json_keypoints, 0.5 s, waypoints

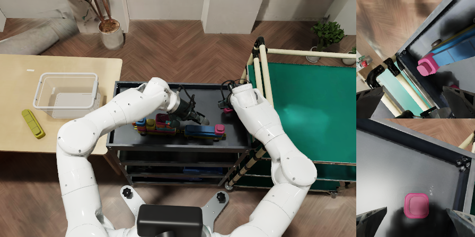R 625 -251 178, 47 2 -88, 32 -93 15, 67. L 483 -107 267, -4 -74 -67, 60 52 -61, 67. Camera 8 -3 1199, 45 0 -89, 4 -100 3
{"right": {"points": [569.3, -253.1, 284.2, 611.2, -210.4, 171.5, 639.2, -291.2, 184.5]}, "left": {"points": [486.9, -18.5, 347.9, 508.5, -84.5, 240.9, 456.6, -129.9, 293.6]}}

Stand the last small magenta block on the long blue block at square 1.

{"right": {"points": [571.6, -251.3, 282.4, 613.4, -210.0, 169.1, 640.4, -291.7, 182.7]}, "left": {"points": [482.5, 36.4, 372.8, 494.1, -27.3, 262.6, 470.6, -82.4, 327.1]}}
